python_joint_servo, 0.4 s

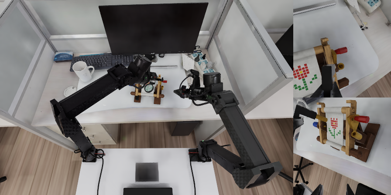R joints 12 56 56 -43 -34 21, 251 -152 199, 46 67 -58, 26 -73 -63, 27. L joints -48 96 96 -44 -6 -27, 325 -37 212, 50 -48 -72, -41 -86 30, 10. Camera -140 -10 833, 50 1 -87, 0 -100 -1
right.servo_j([0.202, 0.977, 0.985, -0.758, -0.595, 0.374])
right.gripper.move(0.027)
left.servo_j([-0.837, 1.676, 1.674, -0.771, -0.096, -0.476])
left.gripper.move(0.010)

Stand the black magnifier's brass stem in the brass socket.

right.servo_j([0.021, 0.832, 0.580, -0.355, -0.771, 0.263])
right.gripper.move(0.029)
left.servo_j([-0.844, 1.676, 1.675, -0.770, -0.110, 0.191])
left.gripper.move(0.000)
